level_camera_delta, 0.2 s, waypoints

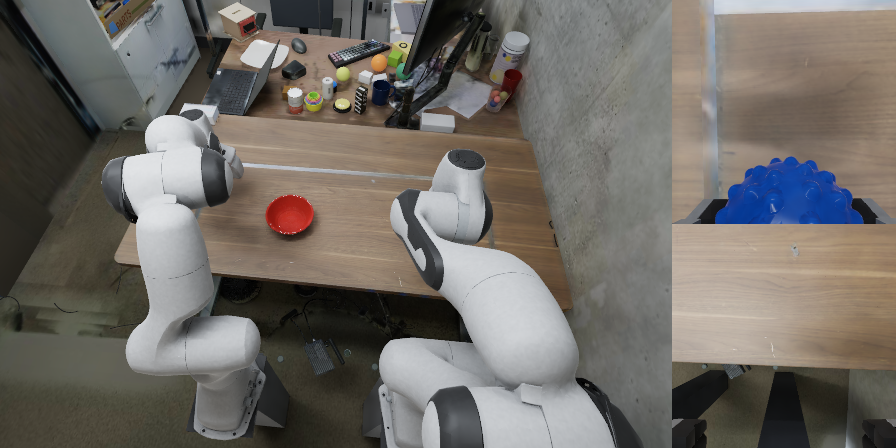R 251 797 468, 0 100 -2, 100 0 -7, 78. L -393 996 804, 0 100 0, 99 0 -11, 50. Camera 1103, 1 85 53, 100 -2 0

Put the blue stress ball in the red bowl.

L548489482500500500494
